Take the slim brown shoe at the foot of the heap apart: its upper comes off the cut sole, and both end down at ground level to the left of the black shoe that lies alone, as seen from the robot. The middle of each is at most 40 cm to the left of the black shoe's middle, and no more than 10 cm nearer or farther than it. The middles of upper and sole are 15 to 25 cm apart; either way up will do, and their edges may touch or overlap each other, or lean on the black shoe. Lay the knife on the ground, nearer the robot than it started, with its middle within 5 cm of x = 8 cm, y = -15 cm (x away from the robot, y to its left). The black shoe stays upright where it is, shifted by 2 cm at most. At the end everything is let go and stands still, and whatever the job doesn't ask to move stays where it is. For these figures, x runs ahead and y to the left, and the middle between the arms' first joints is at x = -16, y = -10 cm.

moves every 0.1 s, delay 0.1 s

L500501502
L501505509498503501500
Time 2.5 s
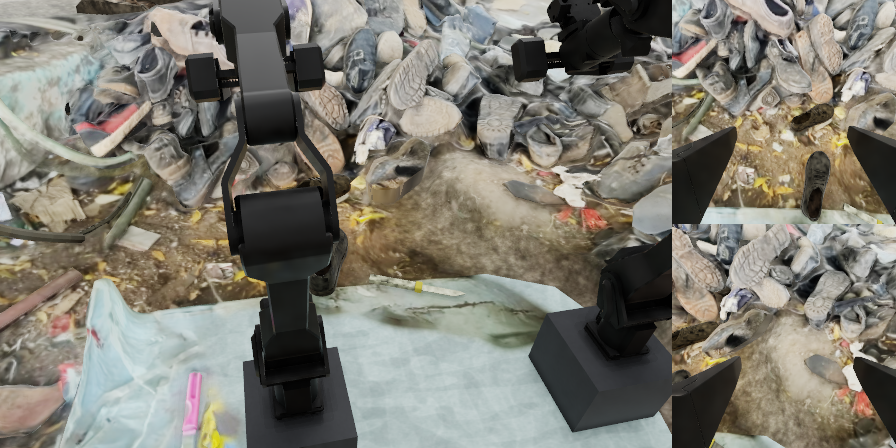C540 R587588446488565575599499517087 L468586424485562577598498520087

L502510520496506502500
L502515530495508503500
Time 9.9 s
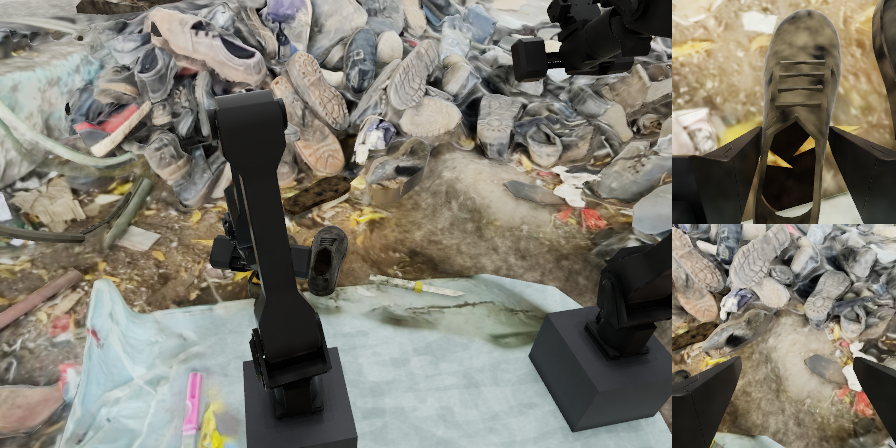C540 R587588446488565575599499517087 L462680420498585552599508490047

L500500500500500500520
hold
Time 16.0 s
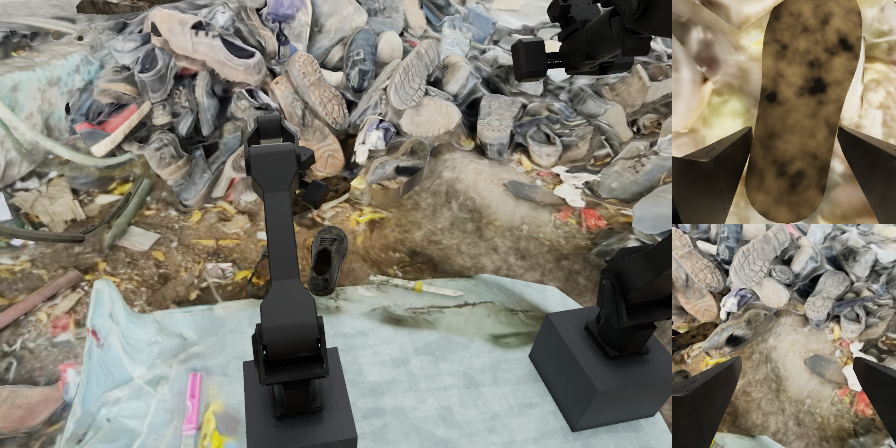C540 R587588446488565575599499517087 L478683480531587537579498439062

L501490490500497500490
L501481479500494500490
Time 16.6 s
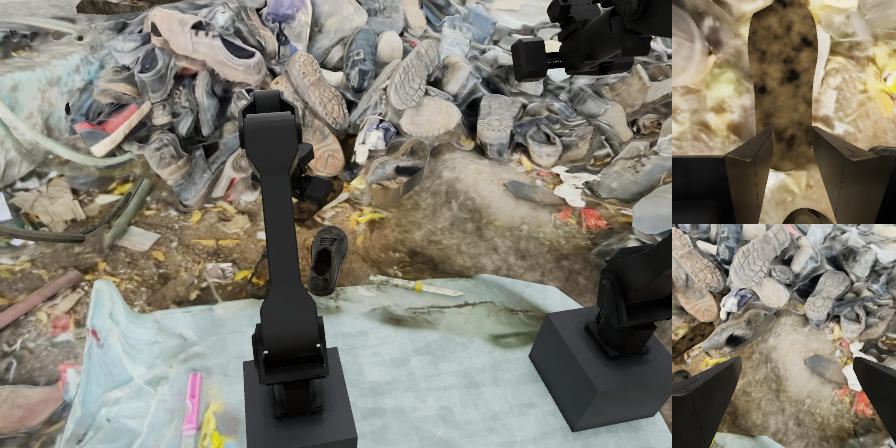C540 R587588446488565575599499517087 L478671466525588541586499449018

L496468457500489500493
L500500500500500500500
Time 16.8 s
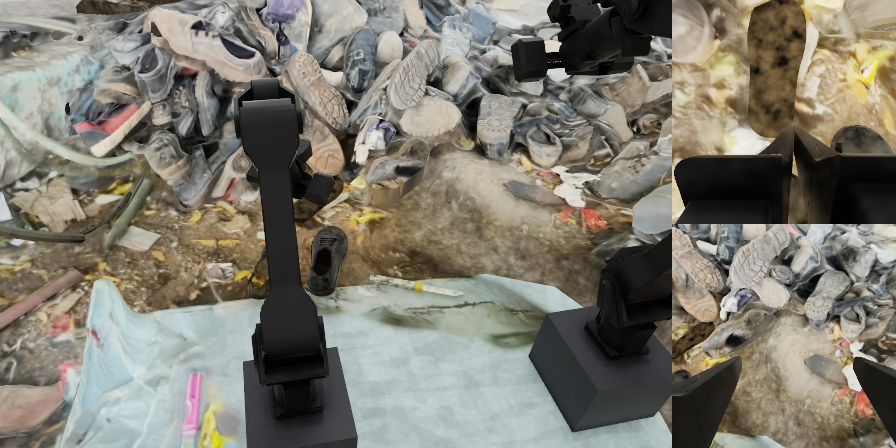C540 R587588446488565575599499517087 L478664458522588543590499456000

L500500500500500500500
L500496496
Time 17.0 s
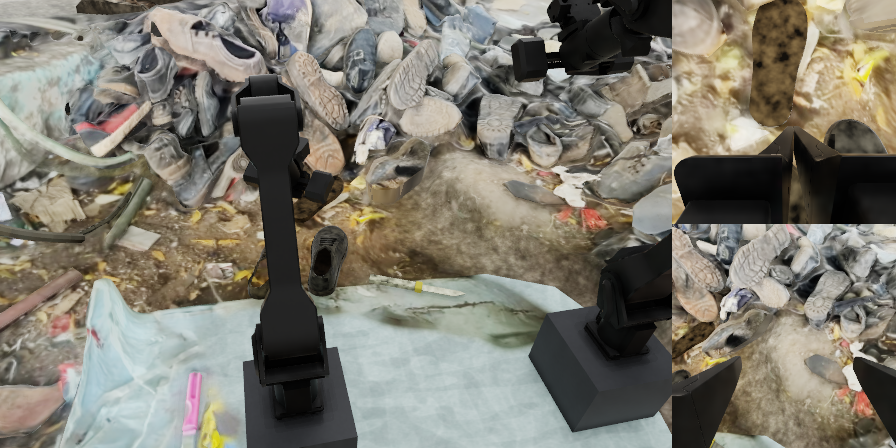C540 R587588446488565575599499517087 L477664458522588543590499457000

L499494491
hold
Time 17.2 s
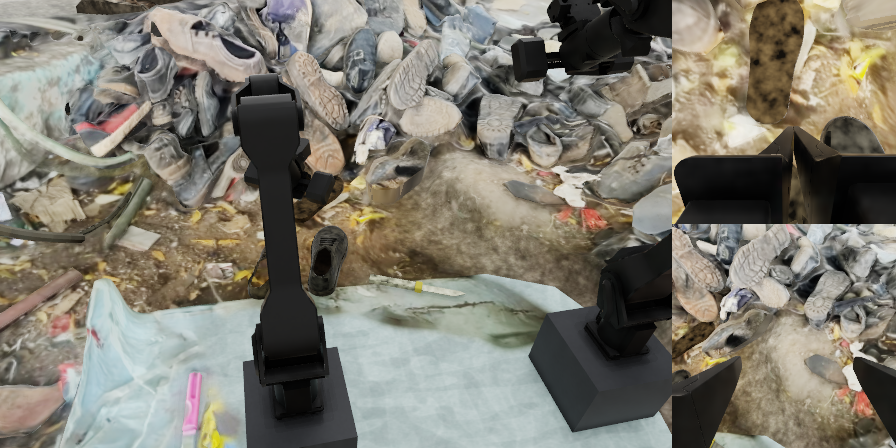C540 R587588446488565575599499517087 L478663456521588543591498459000

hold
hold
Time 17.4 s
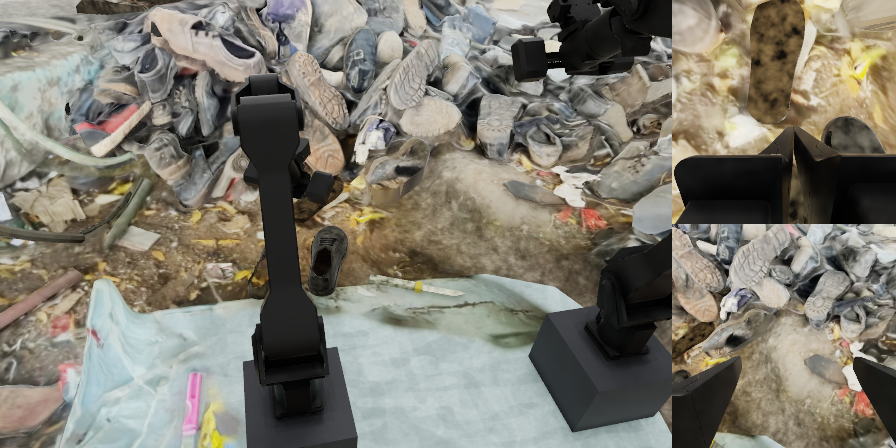C540 R587588446488565575599499517087 L477663456521588543591499458000

L501502506501501500540
L502504511501502499540
L502503509501501499540
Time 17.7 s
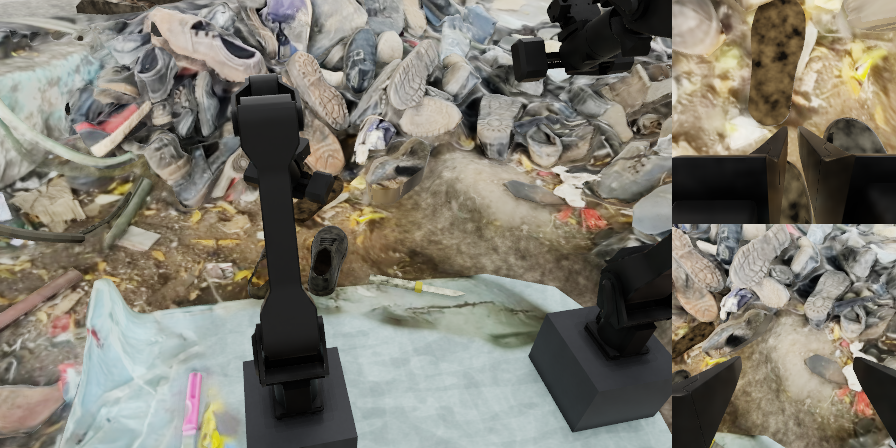C540 R587588446488565575599499517087 L477663457521587544591499458019

L502504509501501500540
L502506511501502500538
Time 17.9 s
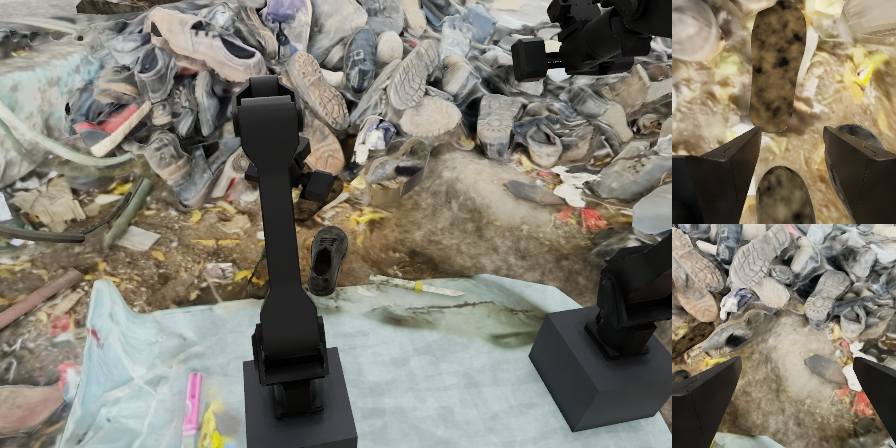C540 R587588446488565575599499517087 L478664459522587544590499457054

L501504509501502500527
L501504509501501499505
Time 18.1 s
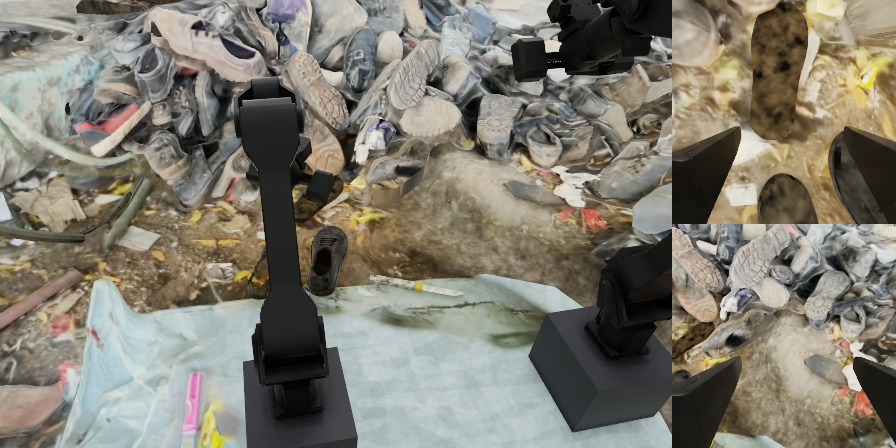C540 R587588446488565575599499517087 L478665461523587545590499456084

L501505512501501499500
L501503509
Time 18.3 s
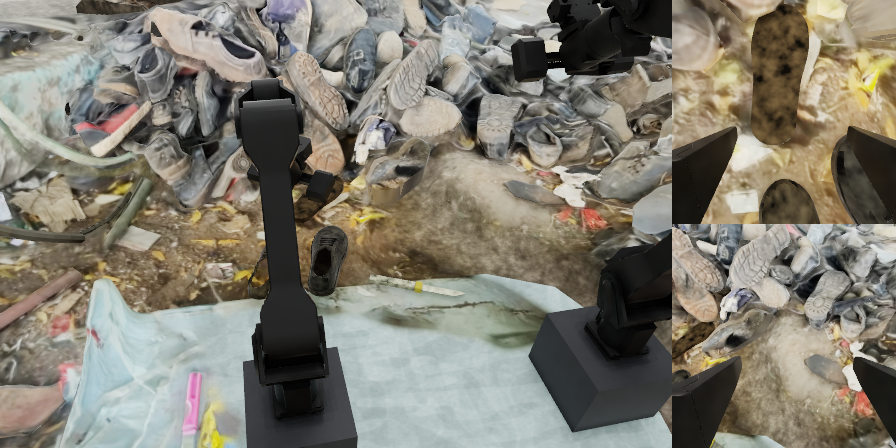C540 R587588446488565575599499517087 L478666463524586545589499455086

L501503508501501500500
L501504509501502499500
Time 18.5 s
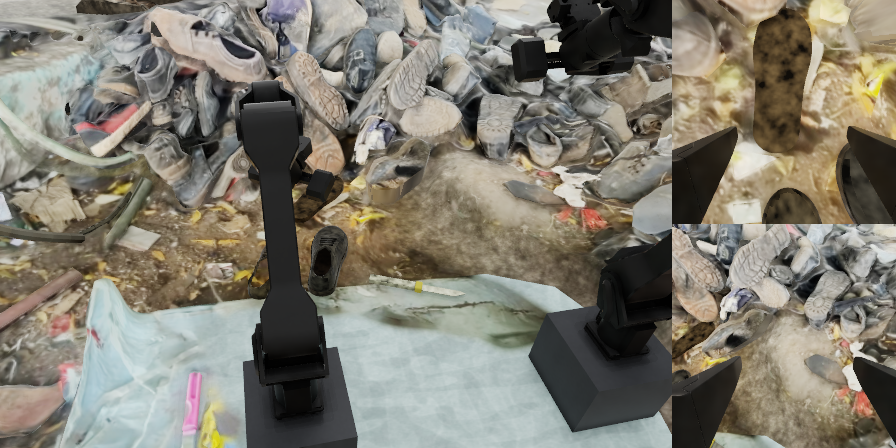C540 R587588446488565575599499517087 L478667465524586545589499455086

L502505509
L502504509501501499500
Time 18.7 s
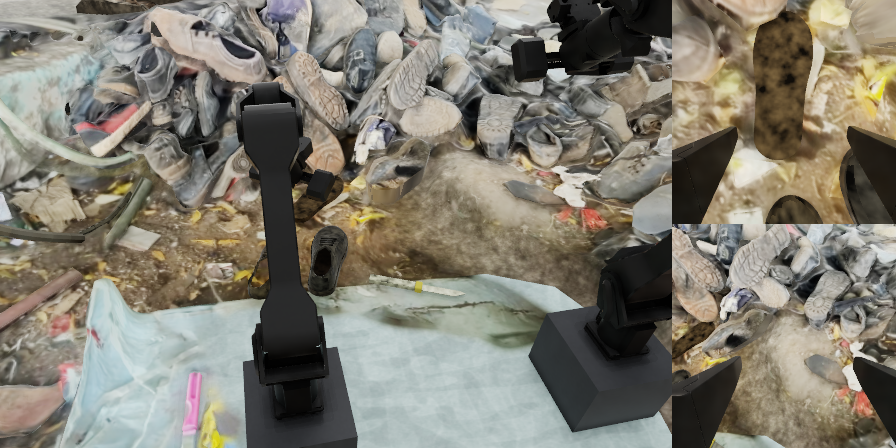C540 R587588446488565575599499517087 L479667466525585546589498454086

L501504508501501500500
L501504508
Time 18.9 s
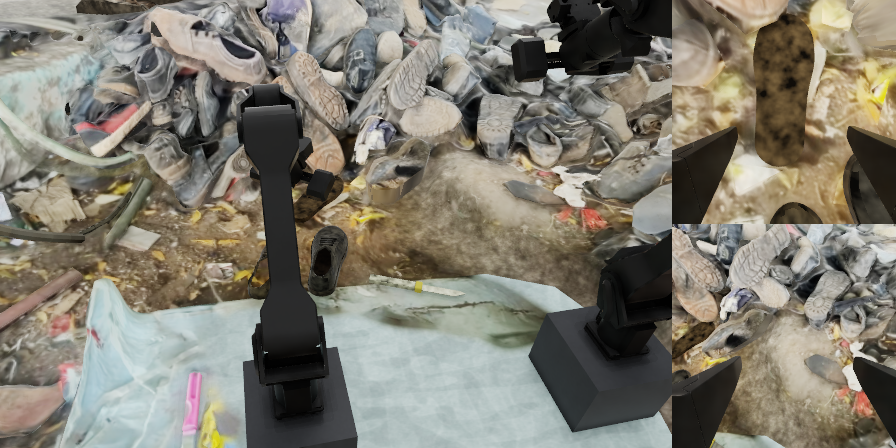C540 R587588446488565575599499517087 L479668468526585546588498453086

L502503506501501500500
L501502506
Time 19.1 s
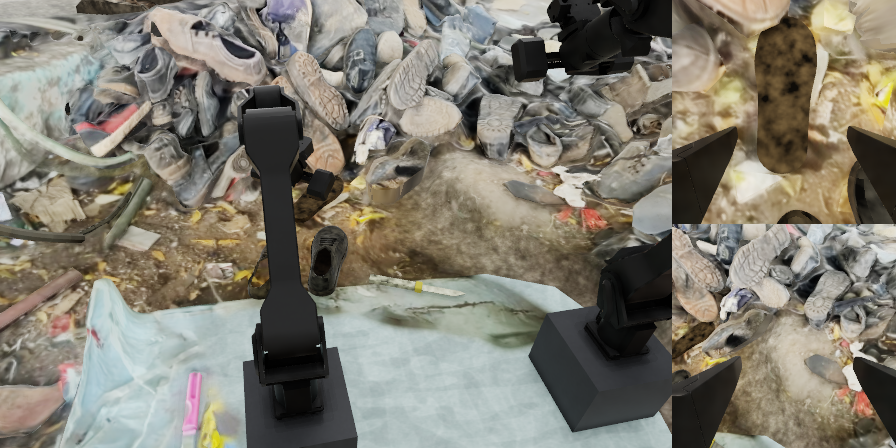C540 R587588446488565575599499517087 L479669469526585546588499452086

L501503505501501499500
L500502506
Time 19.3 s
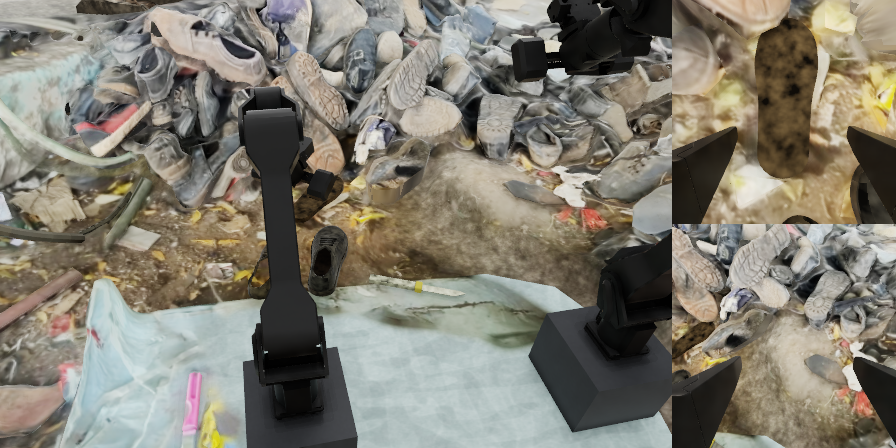C540 R587588446488565575599499517087 L479669470527584547588499452086

L501503504
L500502505500501500500
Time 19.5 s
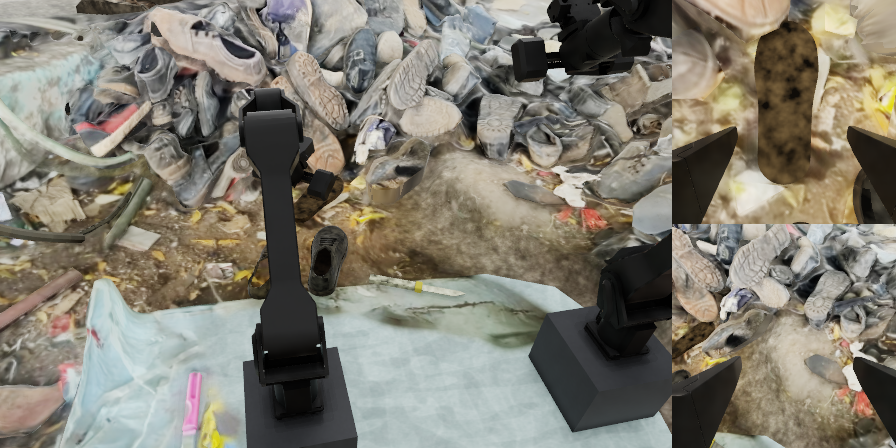C540 R587588446488565575599499517087 L480670472528584547587498451086

L501502504
L501501503
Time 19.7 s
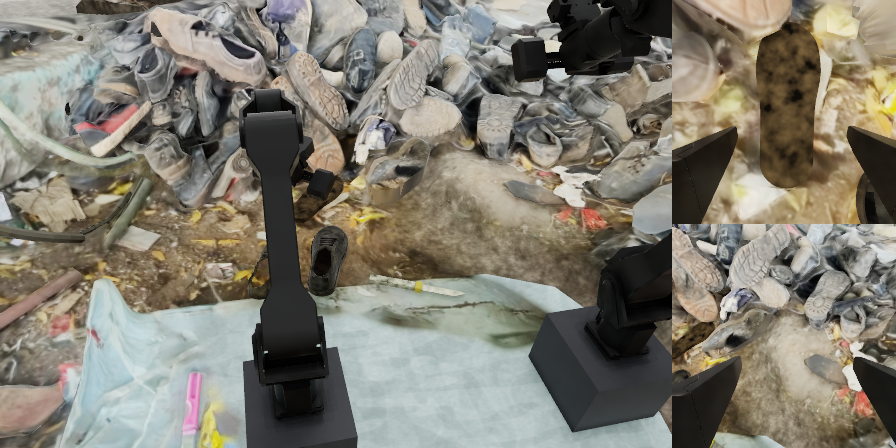C540 R587588446488565575599499517087 L480670472528584547587499451086

L500502503
L501503504501501500500
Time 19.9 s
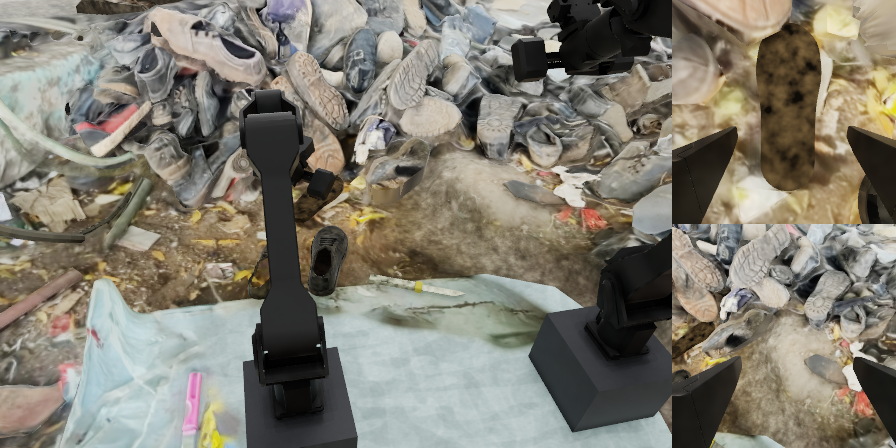C540 R587588446488565575599499517087 L480671473528584547587499451086

L501502504
L500503504
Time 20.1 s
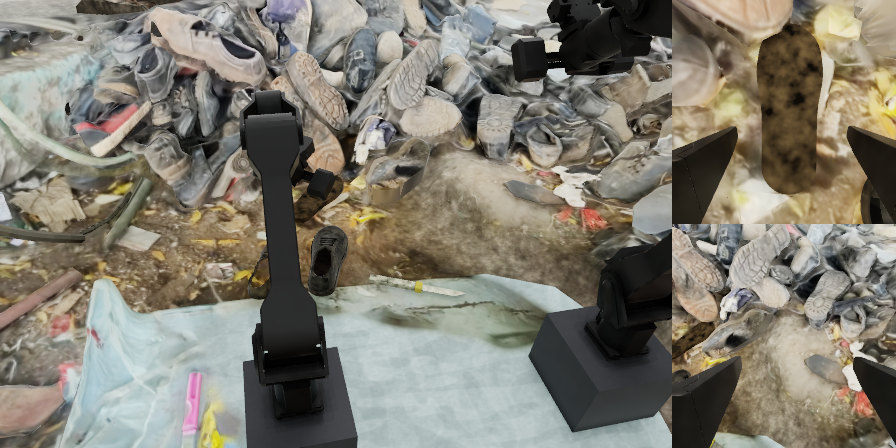C540 R587588446488565575599499517087 L480671474528584547587499450086

L500502504
L501502505501501499500
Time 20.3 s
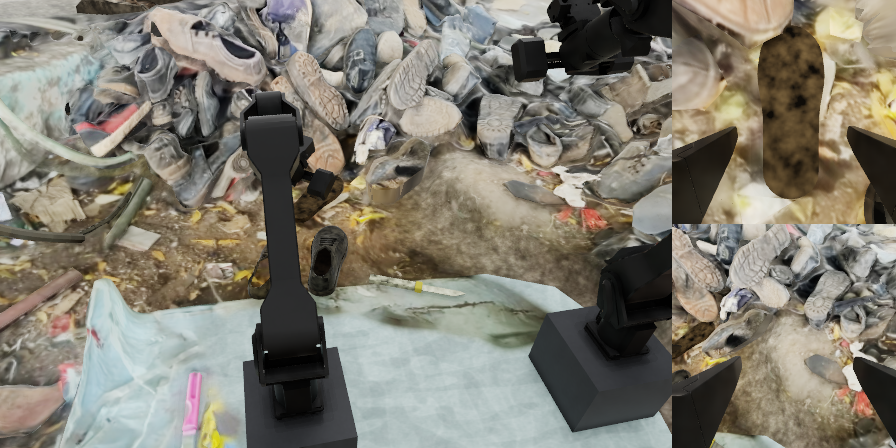C540 R587588446488565575599499517087 L480671475528583547587499450086

L501502504
L500501502
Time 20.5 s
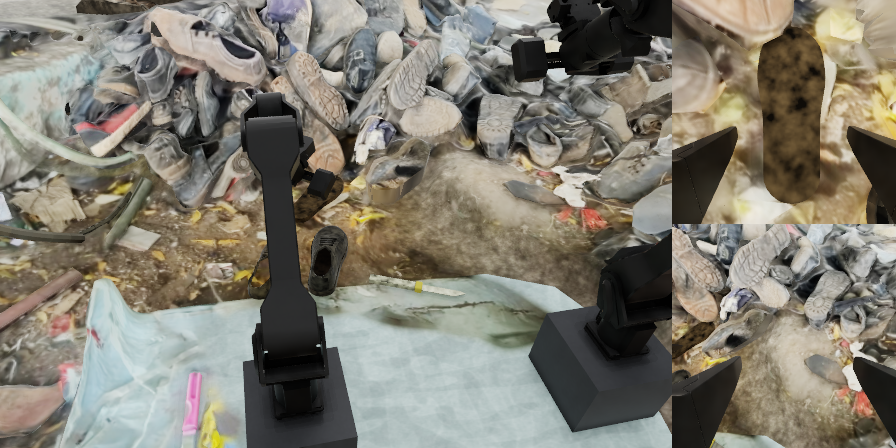C540 R587588446488565575599499517087 L480672475529583548586499449086

hold
hold
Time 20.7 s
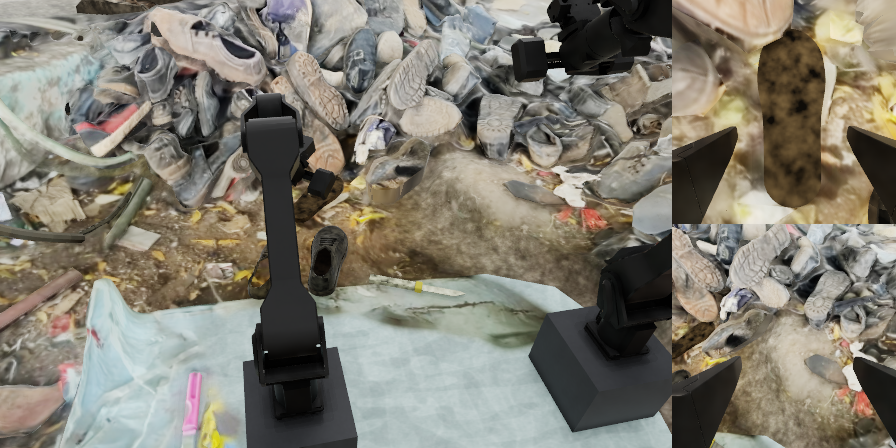C540 R587588446488565575599499517087 L480672476529583548586499449086

hold
L501505501
L502509503
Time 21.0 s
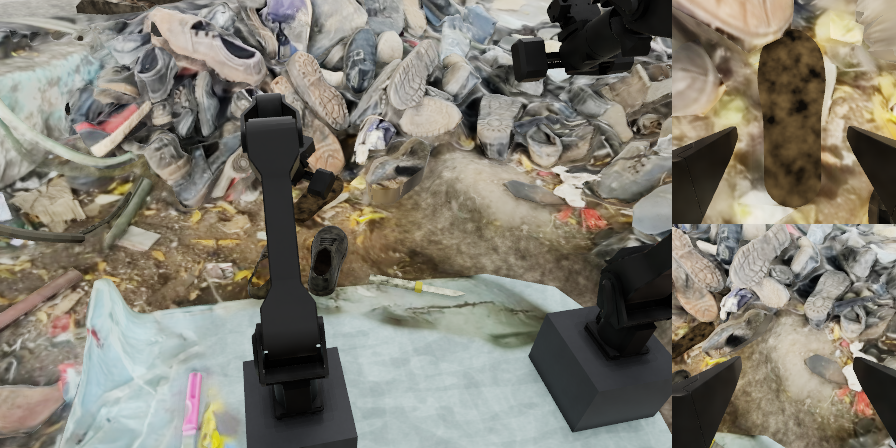C540 R587588446488565575599499517087 L480672476529583548586499449086

L502510503
L502506502
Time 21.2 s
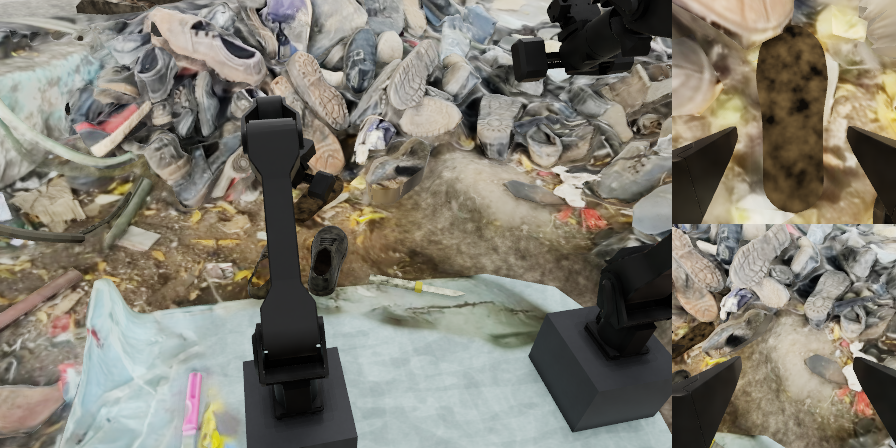C540 R587588446488565575599499517087 L480674476530583548586499449086

L501505502
L502506502
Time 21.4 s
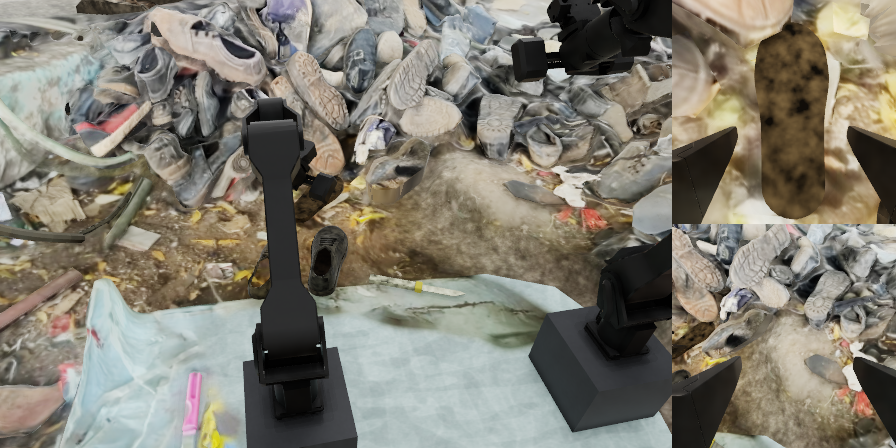C540 R587588446488565575599499517087 L481675477530583548586499449086

L502507502
L502507501
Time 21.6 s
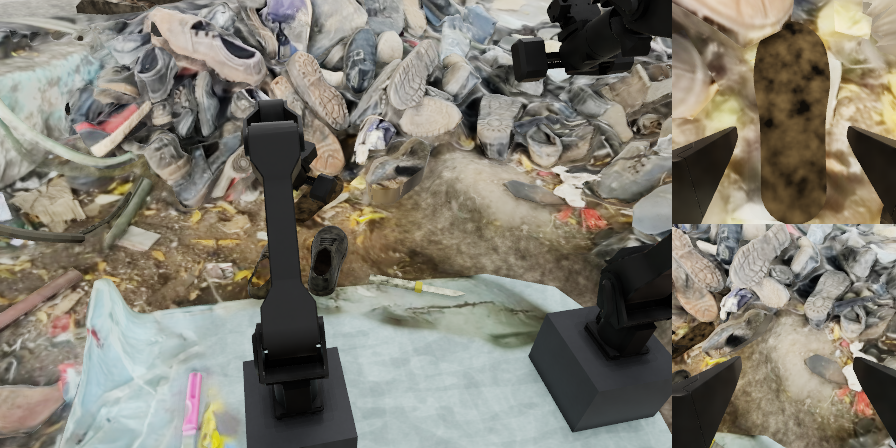C540 R587588446488565575599499517087 L481676477530583548586499449086

L501505502
L501504502
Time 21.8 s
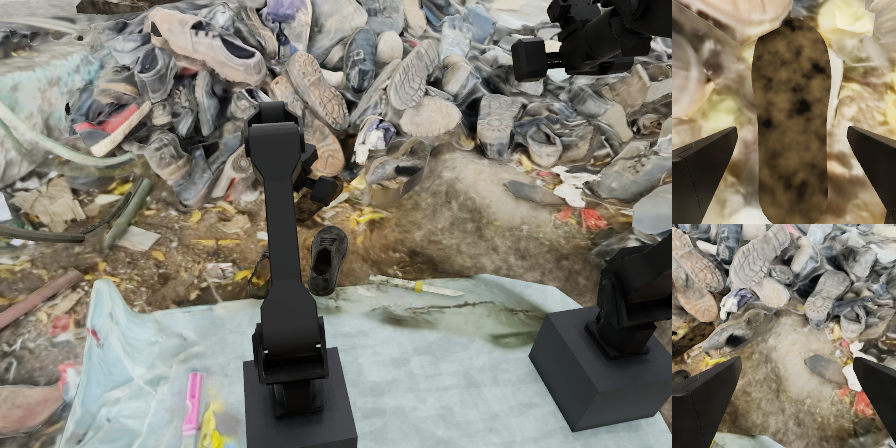C540 R587588446488565575599499517087 L481678477530583548586499449086

L500504502
L501504501
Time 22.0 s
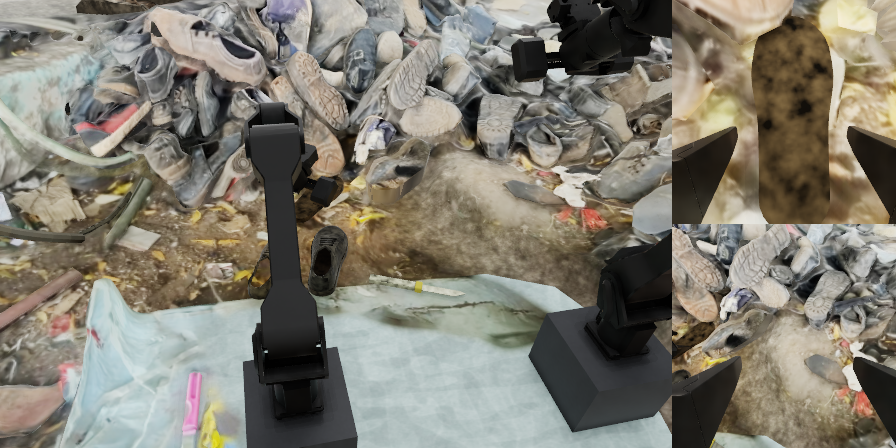C540 R587588446488565575599499517087 L481678477530583548586499449086

L501505501
L501505501
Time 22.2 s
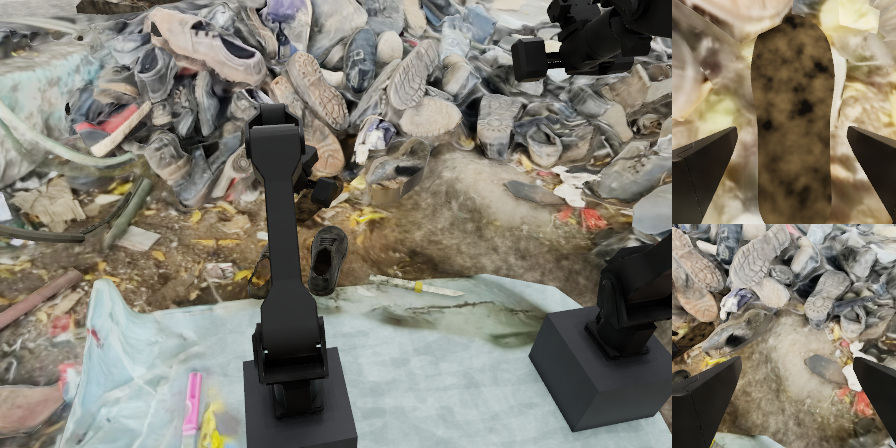C540 R587588446488565575599499517087 L482679478530583548586499449086

L502505502
L501504502
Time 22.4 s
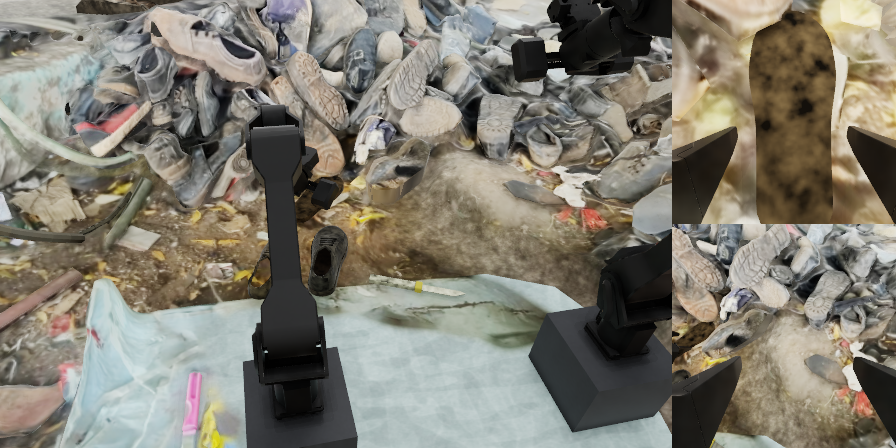C540 R587588446488565575599499517087 L482680478530583548586499449086

L501504502
L500504501
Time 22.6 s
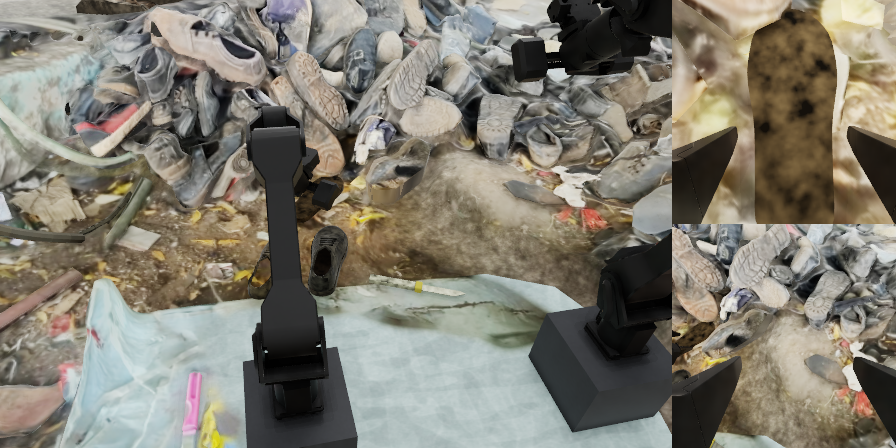C540 R587588446488565575599499517087 L482681478530583548586499449086

L501505501
L501504501
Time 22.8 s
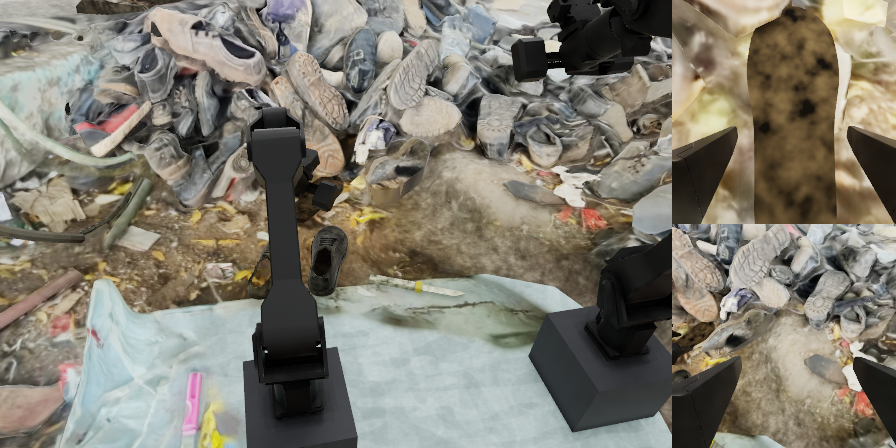C540 R587588446488565575599499517087 L482682478530583548586499449086

L500503501500500500460
L500501500500501500460
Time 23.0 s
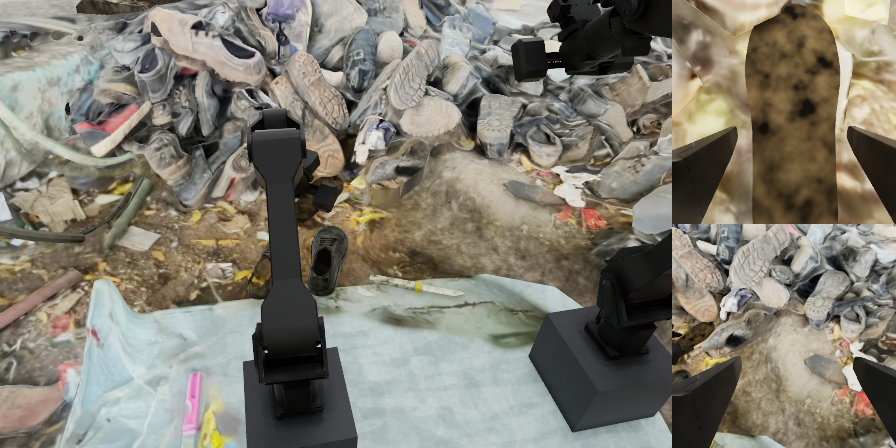C540 R587588446488565575599499517087 L482683478530583548586499449079

L500500500500500500460
L501500500500500500460
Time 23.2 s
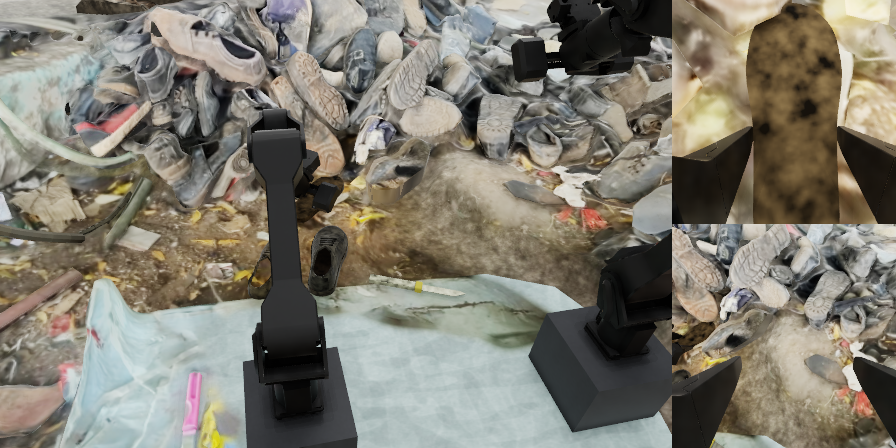C540 R587588446488565575599499517087 L482683479530583548586499449061

L500501500500500500460
L500500500500500500460
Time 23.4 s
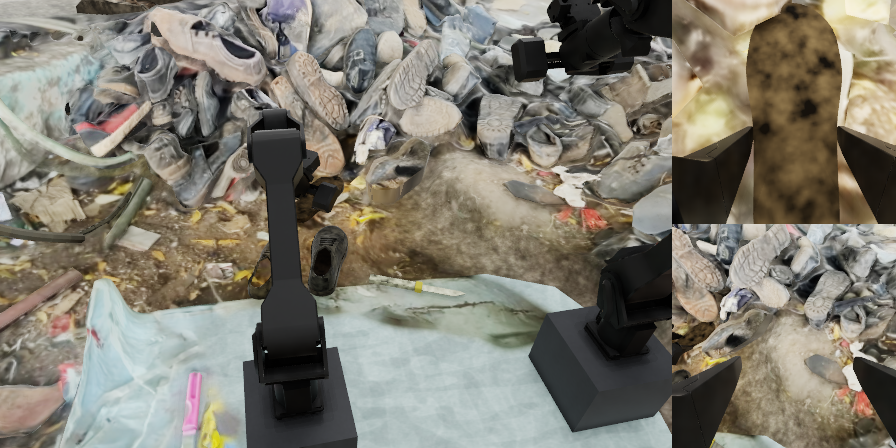C540 R587588446488565575599499517087 L482683479530583548586499449061

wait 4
L500495495500498500490
L501491490500496500490
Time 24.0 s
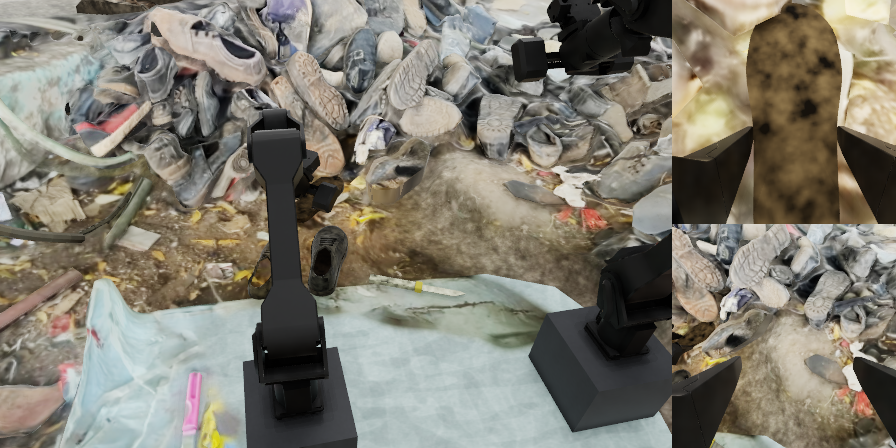C540 R587588446488565575599499517087 L482683478530583547586499449061

L501481479500492500490
L500472471500490500490
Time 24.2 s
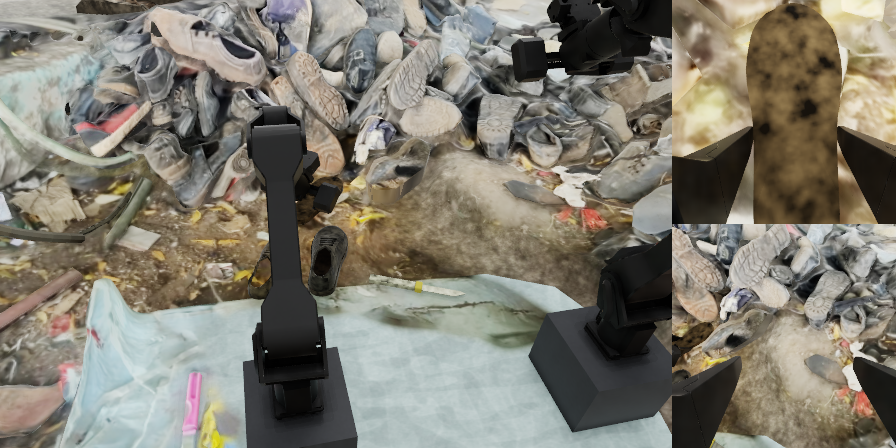C540 R587588446488565575599499517087 L482681475528583548588498452061

L495466463500487500490
L492465459500485500490
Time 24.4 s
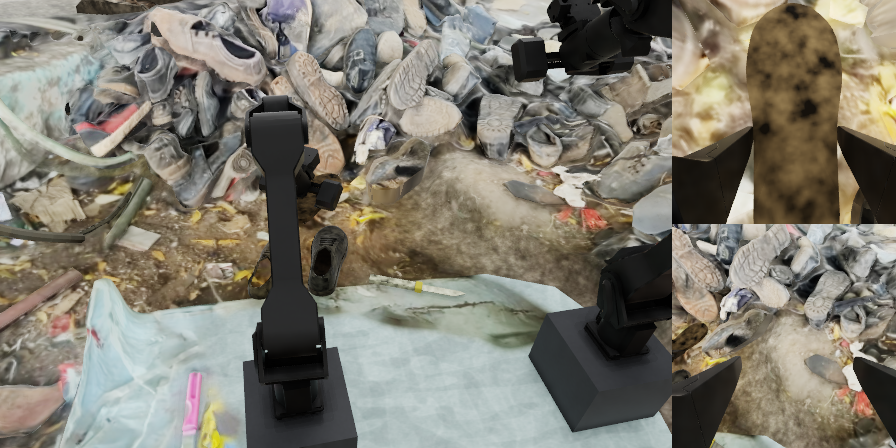C540 R587588446488565575599499517087 L482675468524584550591499459061

L489464457501484500490
L486464458501485500490
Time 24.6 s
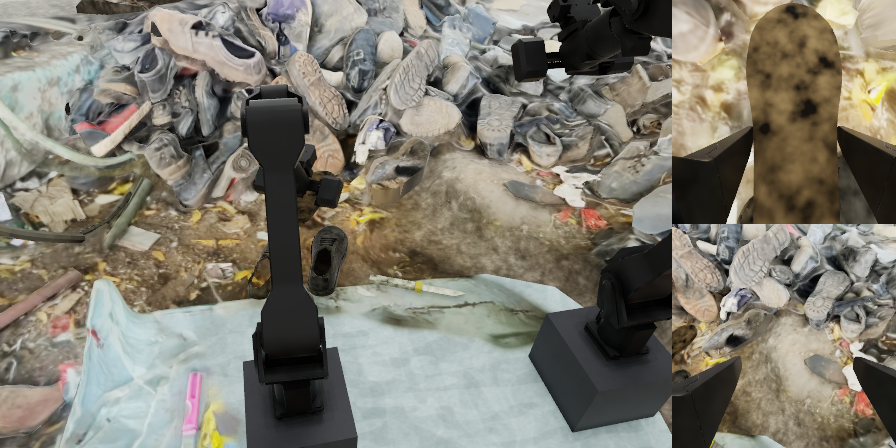C540 R587588446488565575599499517087 L481667460518584552595499469061

L484466457500485500490
L482466458500484500490
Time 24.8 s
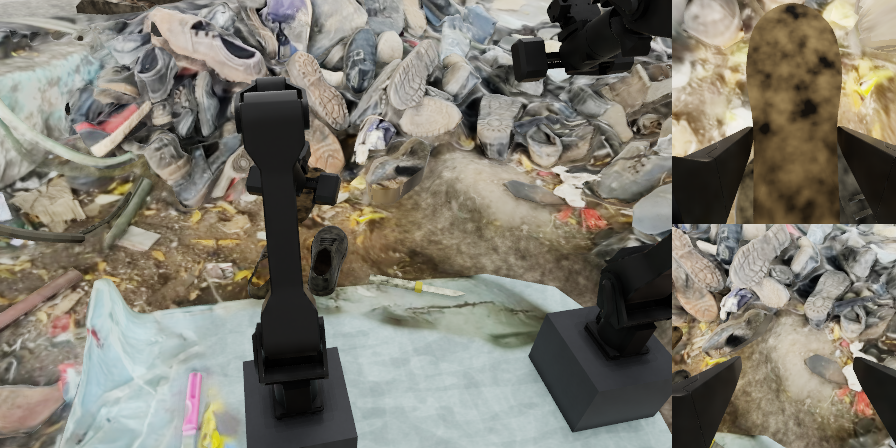C540 R587588446488565575599499517087 L478660452512584554598500479061

L489479475501490500490
L496493492501497500490
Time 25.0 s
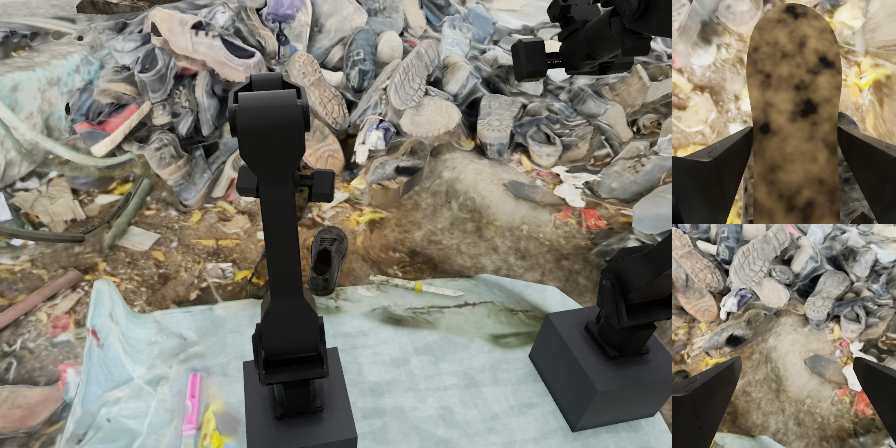C540 R587588446488565575599499517087 L475654444506584554599500489061

hold
L500498501
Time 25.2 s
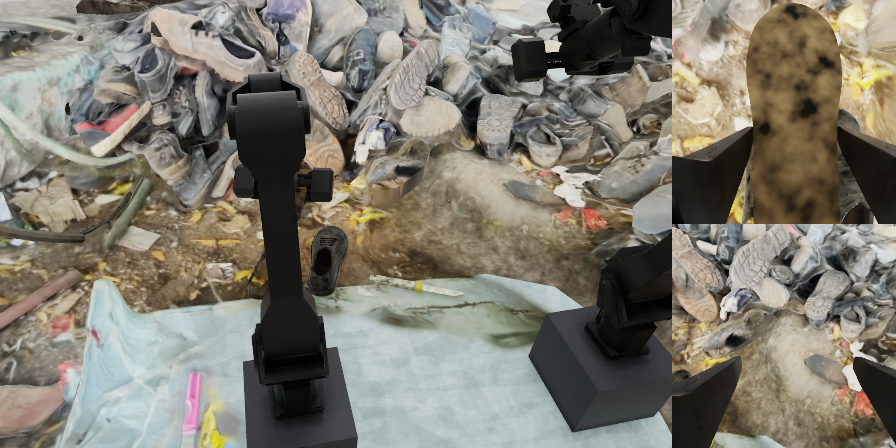C540 R587588446488565575599499517087 L474653443505583555600500491061

hold
hold
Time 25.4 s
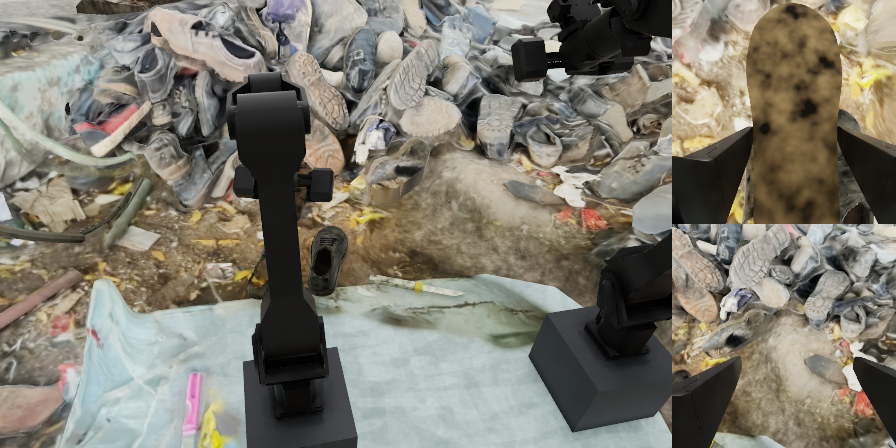C540 R587588446488565575599499517087 L474653443505583555600500490061

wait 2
L495502499
L480510496500498500490
L460521489499495500490
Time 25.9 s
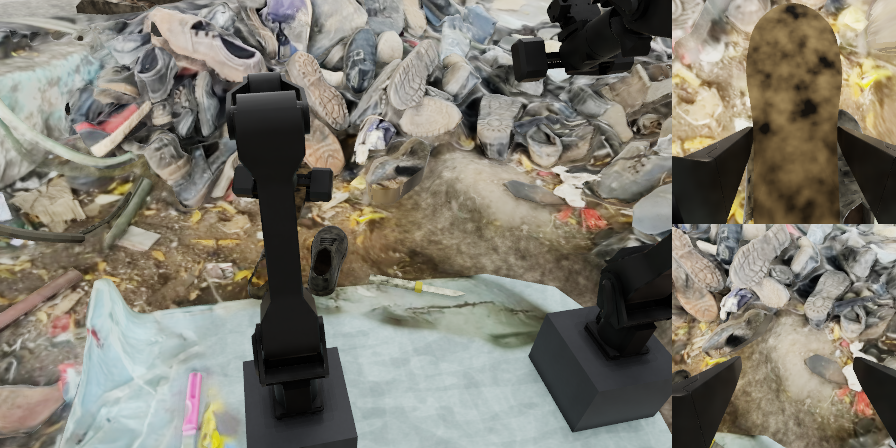C540 R587588446488565575599499517087 L473654443505583555600500491061

L443531480498492500490
L434536470498491500490
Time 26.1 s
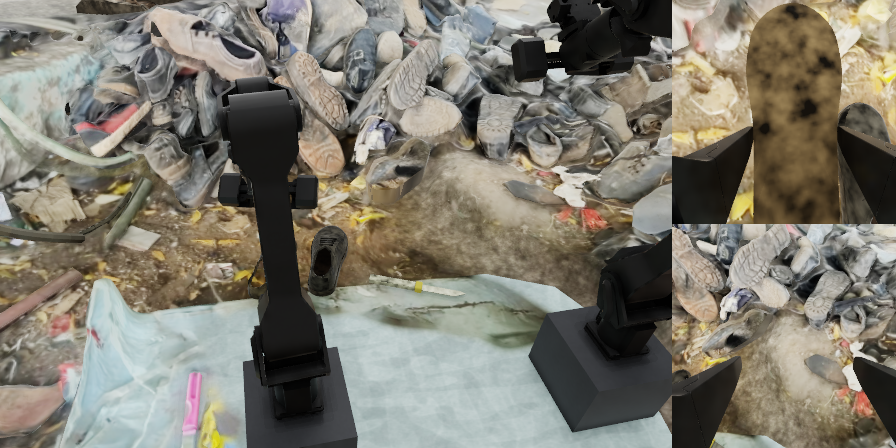C540 R587588446488565575599499517087 L464658440503583555600500495061

L431538460499491500490
L434538453500490500490
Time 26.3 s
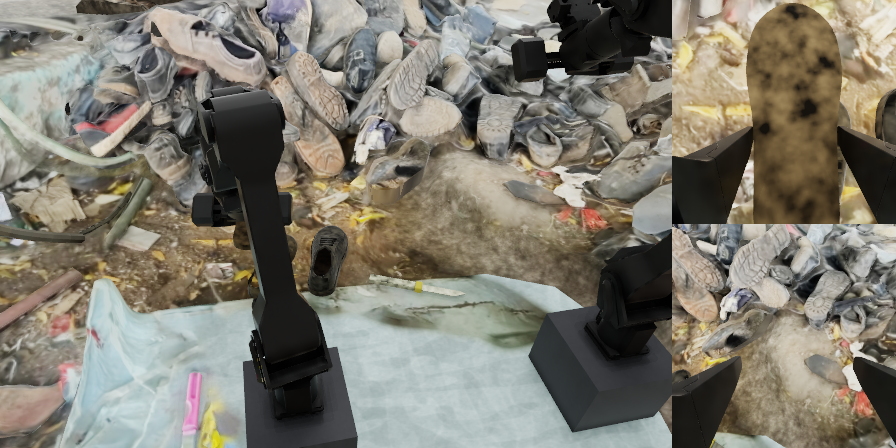C540 R587588446488565575599499517087 L451665434500584554600500502061

L441536448500490500490
L451532448500491500490
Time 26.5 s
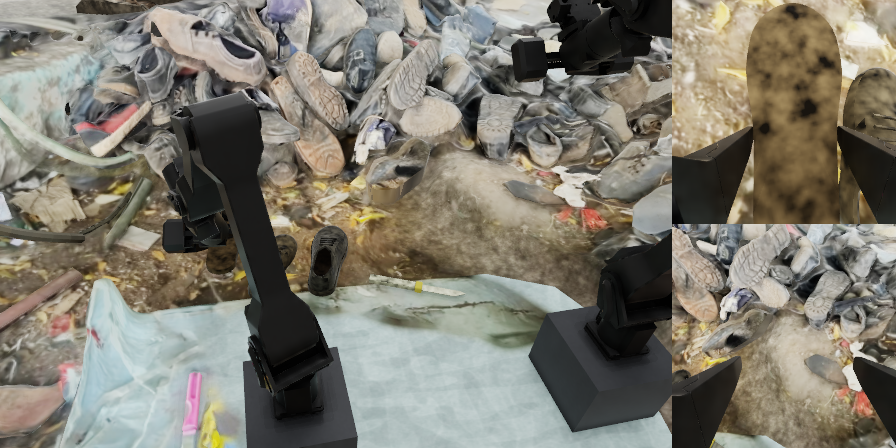C540 R587588446488565575599499517087 L438673424496584555600499509061

L462526452501492500490
L474519461501494500490
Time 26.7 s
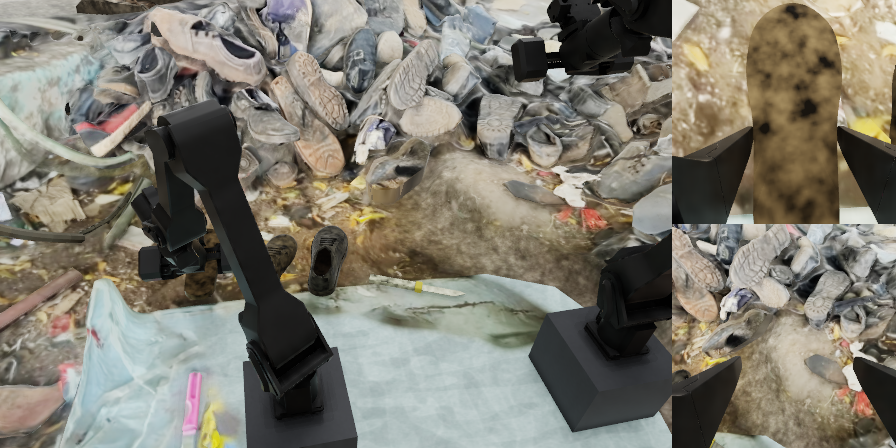C540 R587588446488565575599499517087 L429678414492583555599499515061

L486512476500496500490
L495505491
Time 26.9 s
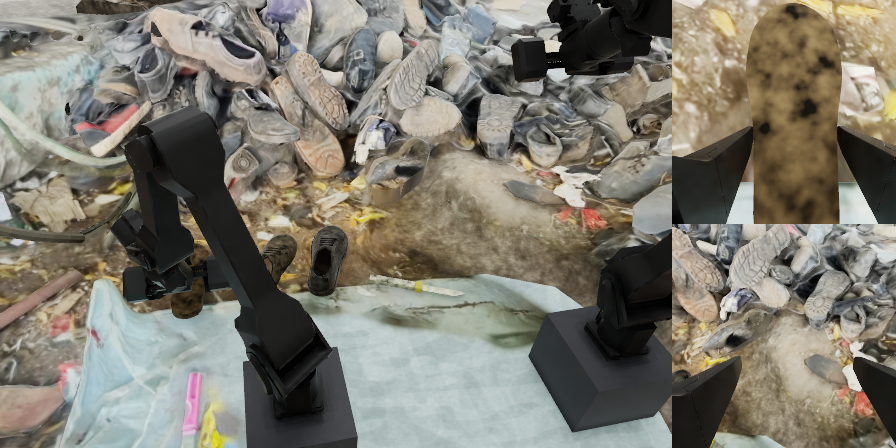C540 R587588446488565575599499517087 L424682407490583555598499519061

hold
hold
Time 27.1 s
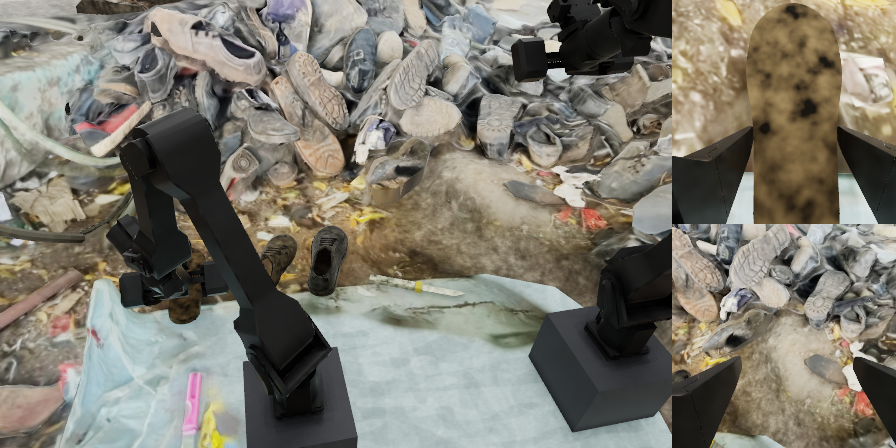C540 R587588446488565575599499517087 L424682406490583555598499520061

hold
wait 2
L500500500500500500520
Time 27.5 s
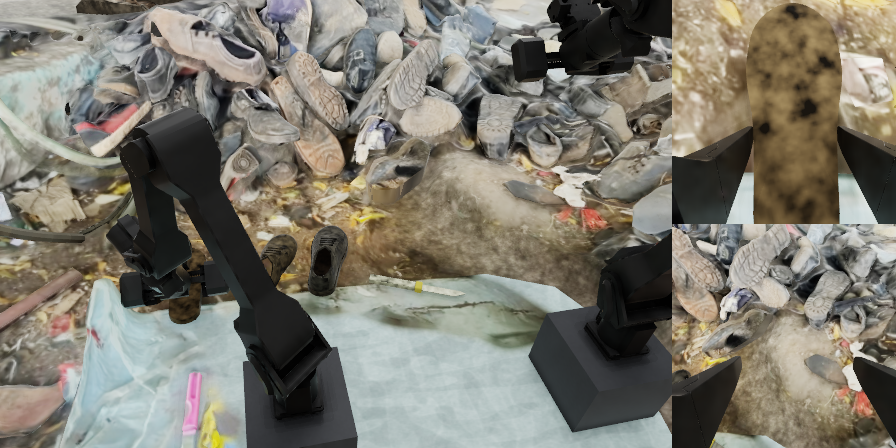C540 R587588446488565575599499517087 L424682406490583555598499519061

L501500499500500500520
L501500499500500500519
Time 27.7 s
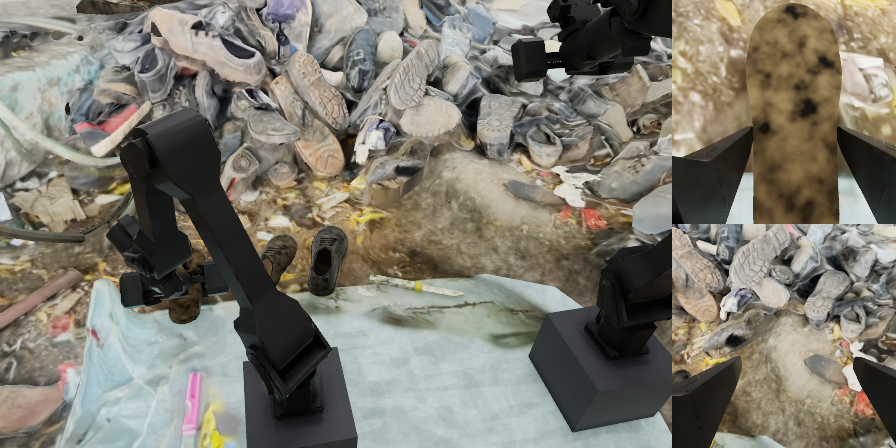C540 R587588446488565575599499517087 L424682406490583555598499519070

hold
hold
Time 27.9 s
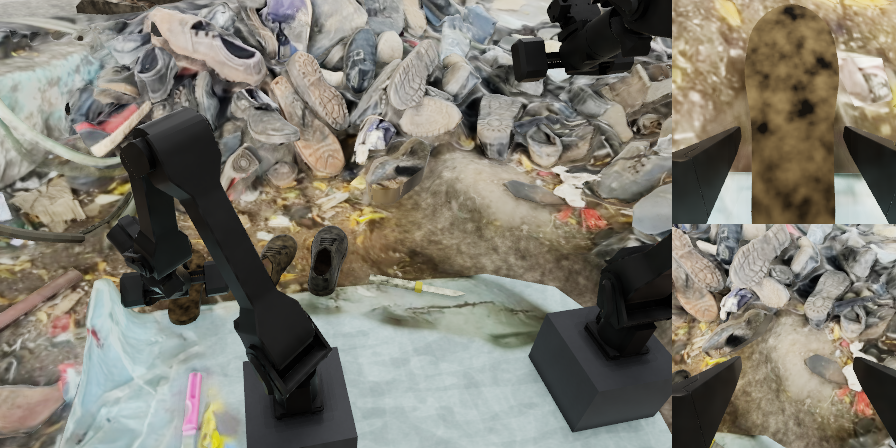C540 R587588446488565575599499517087 L424682406490583555598499519080

hold
hold
